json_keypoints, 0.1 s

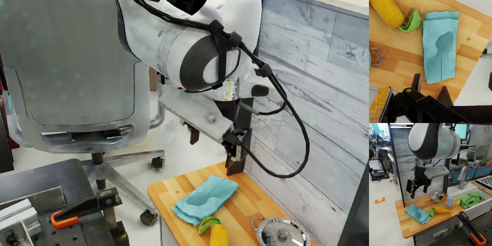R 573 230 144, 1 18 -98, -41 90 16, 85. Camera 273 -305 590, 35 78 -52, 91 -41 0
{"arm": {"points": [571.3, 207.7, 262.1, 594.3, 182.5, 135.7, 550.9, 276.6, 152.6]}}

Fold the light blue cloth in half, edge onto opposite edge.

{"arm": {"points": [566.0, 195.4, 267.4, 592.1, 165.8, 142.6, 550.6, 261.2, 155.3]}}
